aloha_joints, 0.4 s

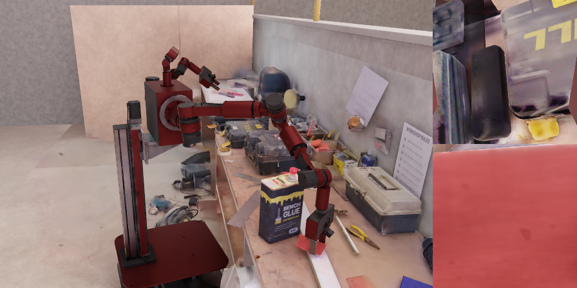R joints 8 48 32 57 62 63 -32, 373 -900 45, 0 0 -100, -85 -53 0, 80. L joints 2 31 -40 -130 -66 99 -30, 497 495 383, 78 -1 -62, -32 -86 -39, 53. Torso joints 569. Base. Head -20 38. Camera -418 -1911 901, 33 88 -34, 94 -35 0
[0.035, 0.550, -0.705, -2.274, -1.144, 1.733, -0.521, 0.57, 0.132, 0.843, 0.562, 0.992, 1.091, 1.105, -0.563, 0.87, 0.569, 0.000, 0.000, 0.000, -0.347, 0.661]

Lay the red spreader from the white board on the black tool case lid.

[0.035, 0.550, -0.705, -2.274, -1.144, 1.733, -0.521, 0.55, 0.174, 0.854, 0.533, 1.007, 1.074, 1.123, -0.560, 0.76, 0.569, 0.000, 0.000, 0.001, -0.346, 0.660]
